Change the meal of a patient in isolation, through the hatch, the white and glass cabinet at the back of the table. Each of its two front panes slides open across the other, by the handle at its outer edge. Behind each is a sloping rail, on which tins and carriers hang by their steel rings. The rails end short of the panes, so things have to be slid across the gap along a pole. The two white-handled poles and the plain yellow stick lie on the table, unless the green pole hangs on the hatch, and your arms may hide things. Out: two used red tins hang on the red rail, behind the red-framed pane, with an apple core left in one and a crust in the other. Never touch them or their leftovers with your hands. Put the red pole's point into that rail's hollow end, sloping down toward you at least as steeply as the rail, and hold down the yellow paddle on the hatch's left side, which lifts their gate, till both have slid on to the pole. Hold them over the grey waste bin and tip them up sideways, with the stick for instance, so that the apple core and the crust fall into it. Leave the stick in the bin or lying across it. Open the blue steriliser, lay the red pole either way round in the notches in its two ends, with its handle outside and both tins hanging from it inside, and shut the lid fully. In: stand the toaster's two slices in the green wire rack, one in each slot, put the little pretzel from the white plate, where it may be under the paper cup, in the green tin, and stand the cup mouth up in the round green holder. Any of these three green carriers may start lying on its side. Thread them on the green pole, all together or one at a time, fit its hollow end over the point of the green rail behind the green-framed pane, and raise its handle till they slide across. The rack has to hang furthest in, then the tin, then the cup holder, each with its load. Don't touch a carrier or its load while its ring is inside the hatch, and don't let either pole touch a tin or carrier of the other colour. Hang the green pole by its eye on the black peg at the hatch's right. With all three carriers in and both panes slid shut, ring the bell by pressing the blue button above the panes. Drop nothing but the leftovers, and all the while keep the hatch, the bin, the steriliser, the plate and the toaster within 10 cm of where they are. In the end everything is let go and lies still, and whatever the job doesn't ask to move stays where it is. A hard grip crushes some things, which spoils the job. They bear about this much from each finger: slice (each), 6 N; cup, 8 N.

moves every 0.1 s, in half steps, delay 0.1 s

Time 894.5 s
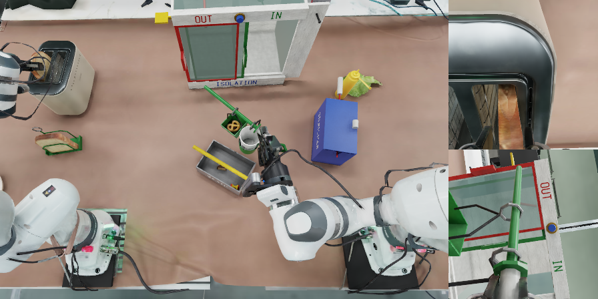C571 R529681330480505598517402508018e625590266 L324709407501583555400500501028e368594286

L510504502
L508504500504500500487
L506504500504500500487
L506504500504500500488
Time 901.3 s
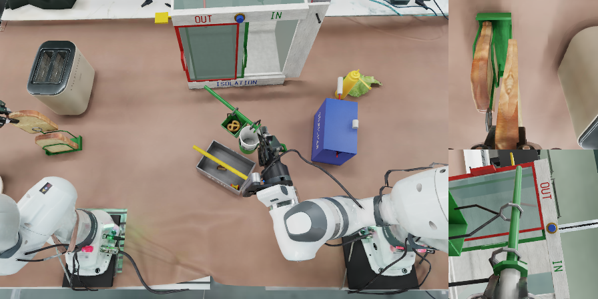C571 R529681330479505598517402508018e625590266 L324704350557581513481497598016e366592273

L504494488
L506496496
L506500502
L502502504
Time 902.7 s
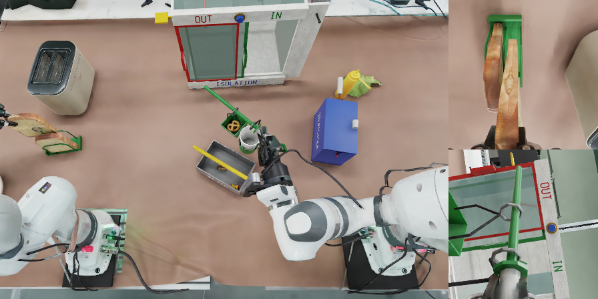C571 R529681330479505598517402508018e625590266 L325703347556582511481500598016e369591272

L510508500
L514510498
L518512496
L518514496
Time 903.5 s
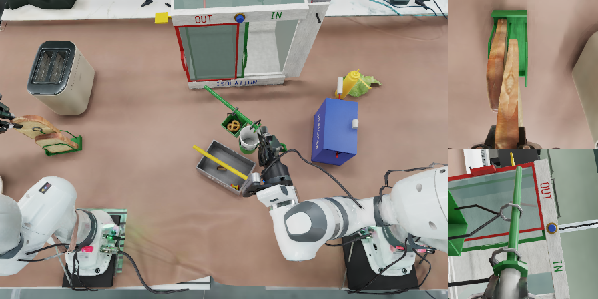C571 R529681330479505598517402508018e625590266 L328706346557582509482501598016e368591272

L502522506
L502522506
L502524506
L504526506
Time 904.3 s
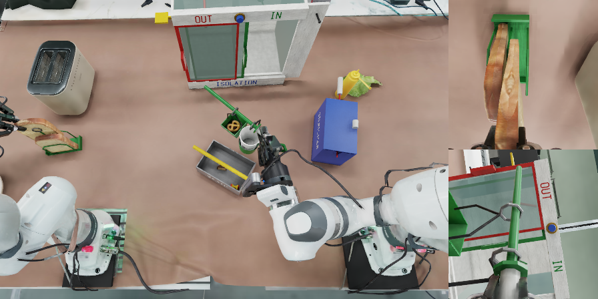C571 R529681330479505598517402508018e625590266 L328710346557582509481502598016e367592273

L502506508506502502500
L504506506
L504504506
L506500506
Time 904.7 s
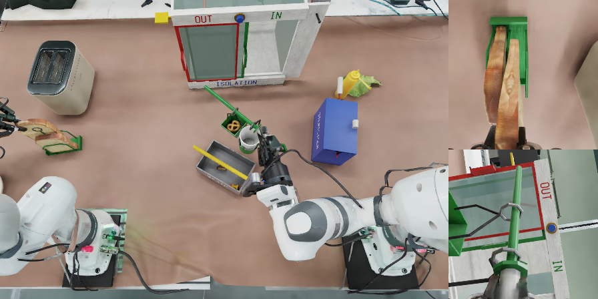C571 R529681330479505598517402508018e625590266 L328712346556582509483501598016e367592274

L504498506
L502496506
L500496504
hold
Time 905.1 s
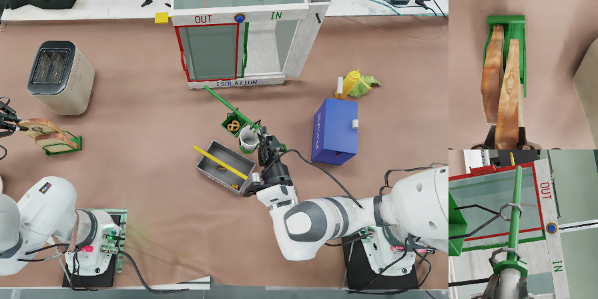C571 R529681330479505598517402508018e625590266 L328712347556582510483500598016e367592274

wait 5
L500516498
L500536498500496500500
L502554498
L508564498
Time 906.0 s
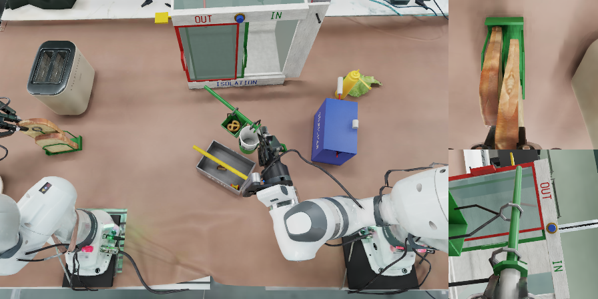C571 R529681330479505598517402508018e625590266 L328712347556582511482499598016e367592274

L508552498
L512546502
L516538504
L514530504
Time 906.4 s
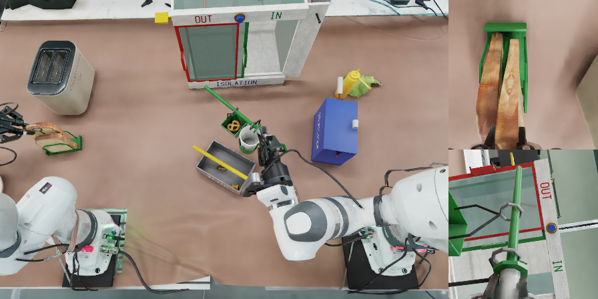C571 R529681330479505598517402508018e625590266 L329720346556582512480499598016e364593275

L514530504
L510528502
L508528502
L506530502
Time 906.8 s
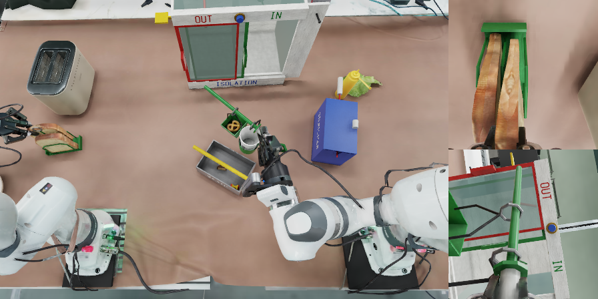C571 R529681330479505598517402508018e625590266 L330723347555582512480499598016e363593276

L506530502
L506532504
L508528504
L508522504
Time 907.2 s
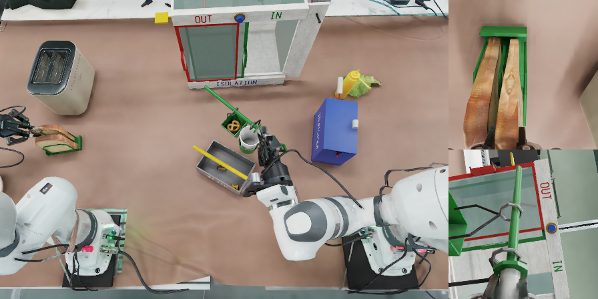C571 R529681330479505598517402508018e625590266 L330726347555582512480499598016e362593277

L508516502
L506510502
L506508502
L506508502
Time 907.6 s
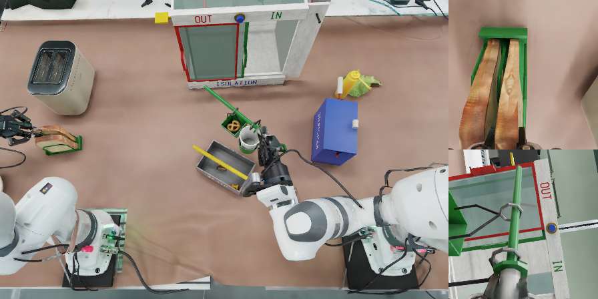C571 R529681330479505598517402508018e625590266 L330727347556582512480500598016e361594278

L504506502
L502504500
hold
hold
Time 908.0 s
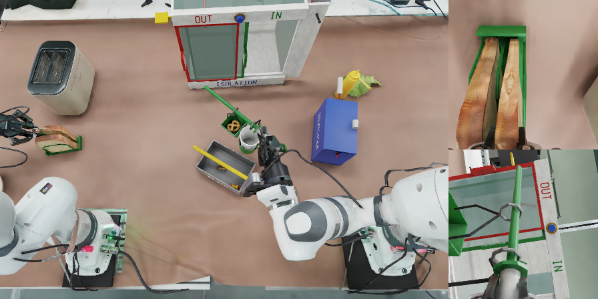C571 R529681330479505598517402508018e625590266 L331728347556582511481500598016e360594279

hold
hold
L498500498500500500506
L498500498500500500506
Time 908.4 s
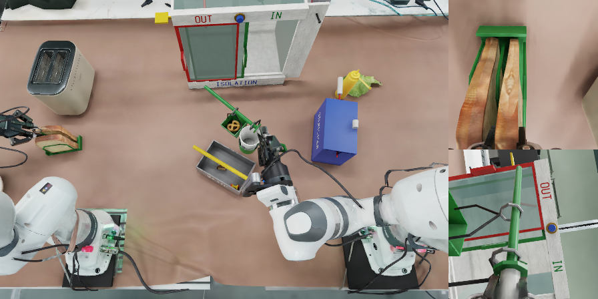C571 R529681330479505598517402508018e625590266 L331728347556582511480500598016e360594279

L500500500500500500506
hold
hold
hold
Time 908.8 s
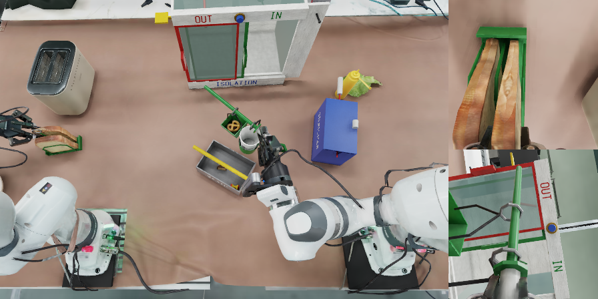C571 R529681330479505598517402508018e625590266 L331728347556582512480500598022e360594278

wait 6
L492488498
L484478496
L478466495
L472456493
L466428491
L460404485
L461390479500510506500
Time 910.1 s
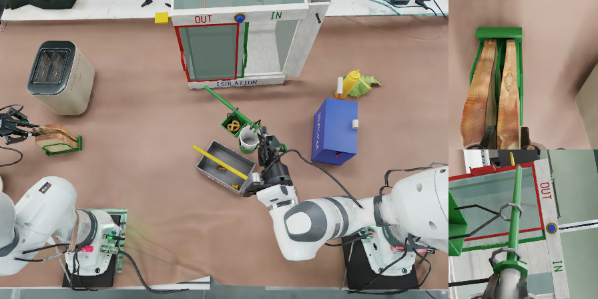C571 R529681330479505598517402508018e625590266 L328724348557581513479498598022e361594278

L463386473500518512500
L479412471504530518500
L495440472507540522500
L505464472507544524500
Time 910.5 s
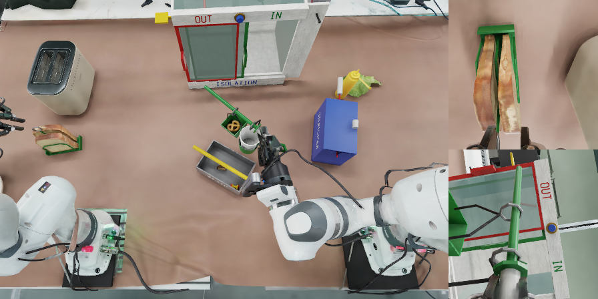C571 R529681330479505598517402508018e625590266 L324711348555583512488493599022e366592274

L513478472507548526500
L517484472507548528500
L515486472509548530500
L513486472511548532500
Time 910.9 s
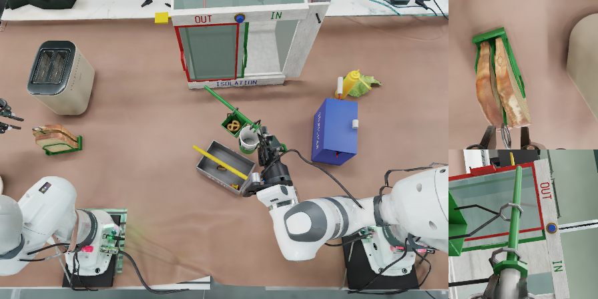C571 R529681330479505598517402508018e625590266 L325708347550586508508487599022e370591272

L511484470511548532500
L511484470511548532500
L509482470511548532500
L509482472511548532500
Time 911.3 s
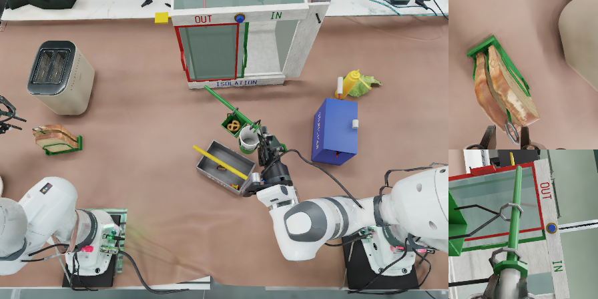C571 R529681330479505598517402508018e625590266 L328707346539592504535481592022e378590268

L509482472511548532500
L509482472511548532512
L509482474511548532512
L509482474513546532532
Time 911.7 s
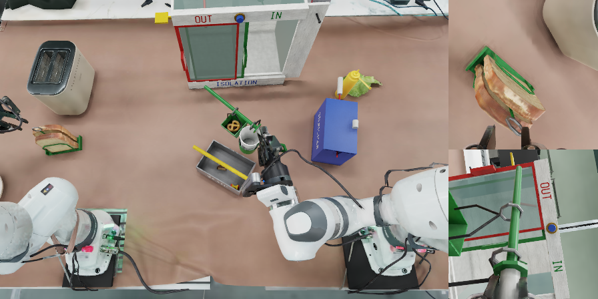C571 R529681330479505598517402508018e625590266 L330706344529596504557479579028e385590264

L509480474513546532521e564510428
L509480474513548532520e562512424
L511478474513548532507
L511478476515548532500
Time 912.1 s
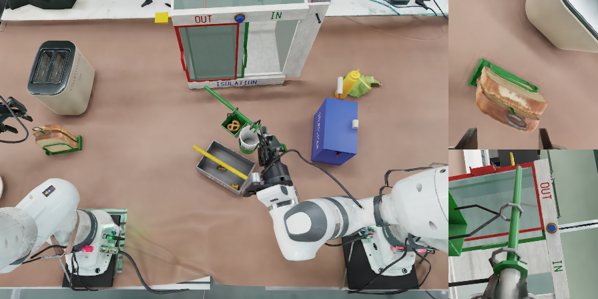C571 R529681330479505598517402508018e625590266 L332705343518598506576482562055e393591258

L509476476515546530500
L509476474515546530500
L507476474515546530500
L509476476515546530500
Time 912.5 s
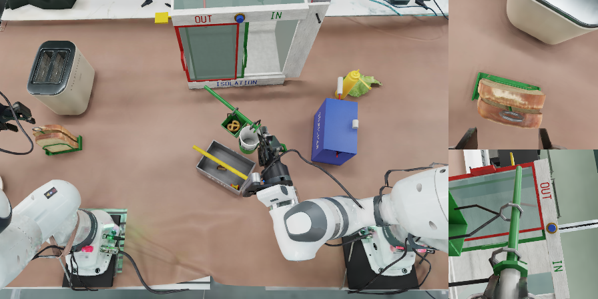C571 R529681330479505598517402508018e625590266 L335703342508599510590488541055e399593250

L509476478515546530500
L506478482511534522500
L502482484508520516500
L498484486504510510500
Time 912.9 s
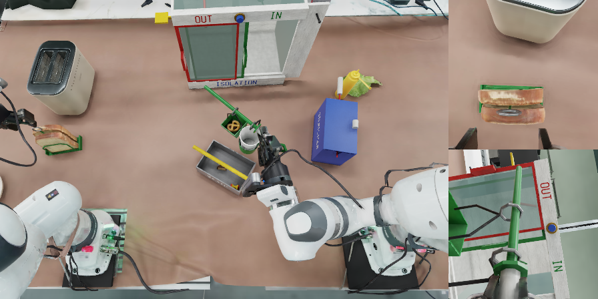C571 R529681330479505598517402508018e625590266 L336702341501599516597496522055e404596242

L494486490502506508500
L492486492502504508500
L492486494502504506500
L496488494502502506500
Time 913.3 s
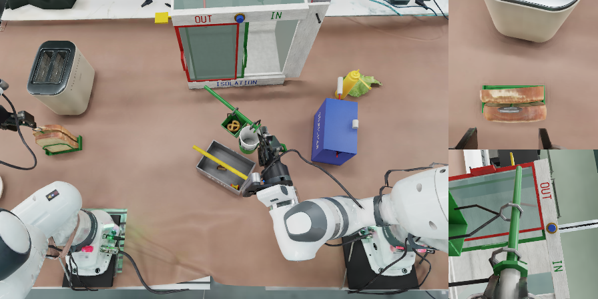C571 R529681330479505598517402508018e625590266 L336702340499599517598498519055e405597240

L500490496
L502494496
hold
hold
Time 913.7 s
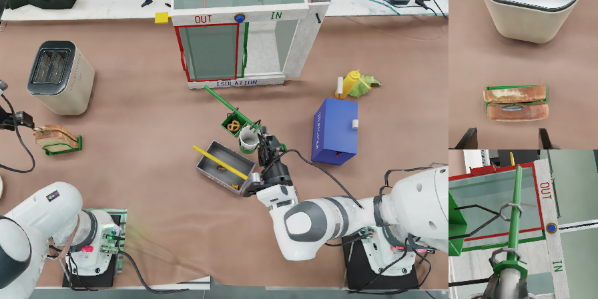C571 R529681330479505598517402508018e625590266 L336700339497598518598500517055e406597237

hold
hold
hold
hold
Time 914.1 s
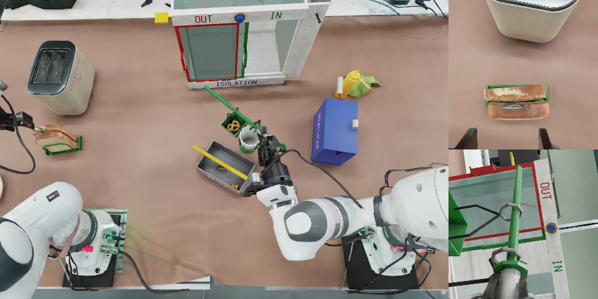C571 R529681330479505598517402508018e625590266 L336700339496598518598500518055e406598237

hold
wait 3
L498530514
L497556528
L497558526
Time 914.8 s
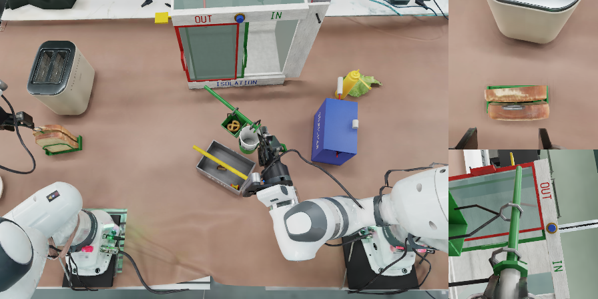C571 R529681330479505598517402508018e625590266 L336701339496598518598501519055e406597237

L499570530
L499574530
L499568528
L501562522
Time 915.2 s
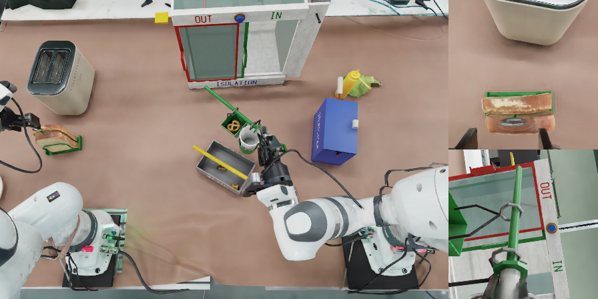C571 R529681330479505598517402508018e625590266 L335709343495598518598502518055e400594243

L504548518500498494500
L504534514500498494500
L506524512
L506516510
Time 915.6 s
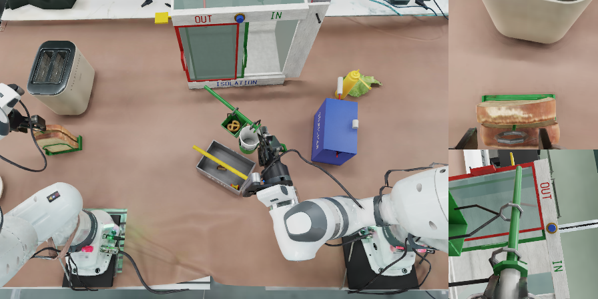C571 R529681330479505598517402508018e625590266 L334716344495598517598502518055e396592249

L506512510
L506508510
L506508510
L506508510
L506508510
L506508508
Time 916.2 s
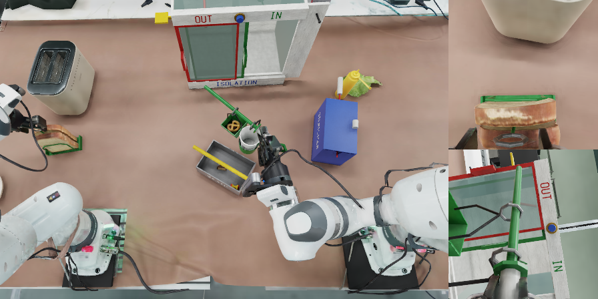C571 R529681330479505598517402508018e625590266 L335717344496599517598501518055e395592250

L502506506502498498460
L500502504502500498460
L498500502500500500460
L496498500500502500462
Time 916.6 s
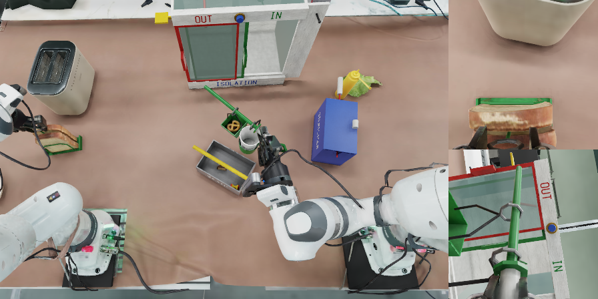C571 R529681330479505598517402508018e625590266 L335718345497598517598500520035e394591251

L496496500500502500468
L496496500500502500468
L496496500500502500468
L496496500
